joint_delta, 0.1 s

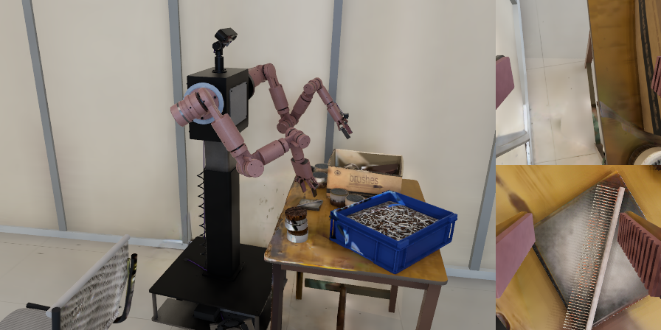R joints -56 97 65 -83 23 86 -14, 431 -15 52, 20 36 -91, 86 -50 -1, 55. L joints -109 -87 95 -131 -1 113 -22, 551 443 199, 58 0 -82, -1 -100 0, 81. Torso joints 140. Base. Camera 748 -1851 856, -30 89 -34, 95 32 0

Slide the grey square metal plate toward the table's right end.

R517483506566590443343501 B500500500
